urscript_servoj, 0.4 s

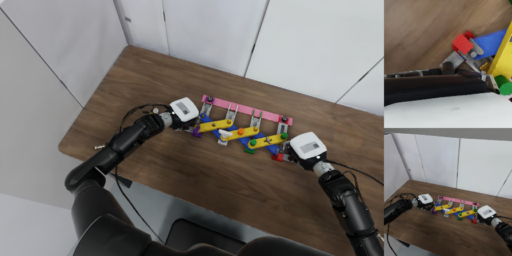R joints -17 -34 29 -18 -66 -1 42, 426 -170 30, 0 0 -100, 71 70 0, 20, tips -45 139 166, -42 173 165, -39 122 101, -55 121 97, -76 122 92. L joints -17 44 -23 -10 53 -4 -34, 424 237 30, 0 0 -100, 71 -71 0, 19, tips 28 138 174, 26 173 173, 27 120 107, 46 120 106, 67 124 106. Camera 56 99 807, 42 13 -90, 31 -95 0
servoj([-0.3046, -0.5862, 0.5043, -0.3134, -1.1522, -0.0236, 0.7259]) # right
rq_move(202) # right
set_thumb([-0.045, 0.139, 0.166]) # right
set_index([-0.042, 0.173, 0.165]) # right
set_middle([-0.039, 0.122, 0.101]) # right
set_ring([-0.055, 0.121, 0.097]) # right
set_little([-0.076, 0.122, 0.092]) # right
servoj([-0.2959, 0.7722, -0.4096, -0.1769, 0.9177, -0.0764, -0.5979]) # left
rq_move(203) # left
set_thumb([0.028, 0.138, 0.174]) # left
set_index([0.026, 0.173, 0.173]) # left
set_middle([0.027, 0.120, 0.107]) # left
set_ring([0.046, 0.120, 0.106]) # left
set_little([0.067, 0.124, 0.106]) # left

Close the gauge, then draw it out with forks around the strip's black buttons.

servoj([-0.3314, -0.5876, 0.5040, -0.2717, -1.1302, -0.0453, 0.7106]) # right
rq_move(255) # right
set_thumb([-0.045, 0.139, 0.167]) # right
servoj([-0.3225, 0.7660, -0.4242, -0.1403, 0.9152, -0.0842, -0.5783]) # left
rq_move(255) # left
set_thumb([0.028, 0.137, 0.174]) # left
